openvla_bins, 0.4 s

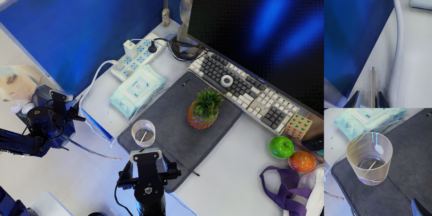R -43 149 614, -14 -53 84, 99 -15 7, 87. L -344 -24 834, 29 -60 74, 94 31 -12, 17. Camera 773, 1 -38 -92

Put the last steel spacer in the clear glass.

128 128 128 128 128 128 255 130 129 128 128 128 128 0
